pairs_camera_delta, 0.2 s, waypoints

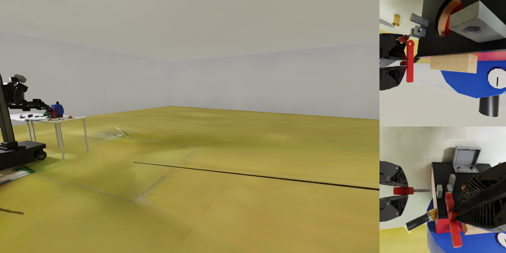R -2533 -275 3285, 8 51 86, 34 -82 46, 13. L -2620 -341 3294, 95 2 31, 6 -99 -11, 8. Camera 562, 0 -98 -21

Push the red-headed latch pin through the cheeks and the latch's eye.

R: rotation rx=+0.0 ry=+0.0 rz=+0.1 grip=-13 | L: position x=+3 y=+9 z=+3 rotation rx=+0.2 ry=-0.5 rz=+0.3 grip=-8
